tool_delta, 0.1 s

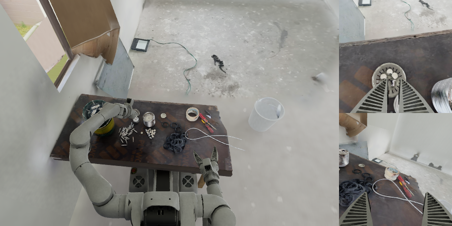R 237 1177 517, -2 36 93, 94 -30 14, 119. L -239 1311 862, 14 86 49, 97 0 -26, 24. Camera 1354, 2 83 55, 100 -2 0

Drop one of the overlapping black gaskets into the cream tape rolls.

L524504460500500500501
